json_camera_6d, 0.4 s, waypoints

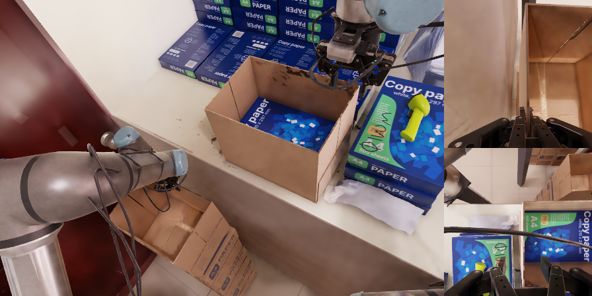R 263 -125 635, 21 57 80, -80 -36 47, 57. L -168 148 1152, 42 60 68, -50 78 -37, 5. Camera 846, -22 -56 -80
{"right": {"position": [0.263, -0.125, 0.635], "rotation": [-0.555, 0.741, -0.378, -0.804, -0.361, 0.472], "gripper": 0.057}, "left": {"position": [-0.168, 0.148, 1.152], "rotation": [0.756, 0.182, -0.629, -0.500, 0.781, -0.374], "gripper": 0.005}}

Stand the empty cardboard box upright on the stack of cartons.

{"right": {"position": [0.263, -0.125, 0.635], "rotation": [-0.555, 0.742, -0.377, -0.804, -0.362, 0.472], "gripper": 0.057}, "left": {"position": [-0.160, 0.156, 1.169], "rotation": [0.759, 0.183, -0.625, -0.502, 0.775, -0.384], "gripper": 0.000}}
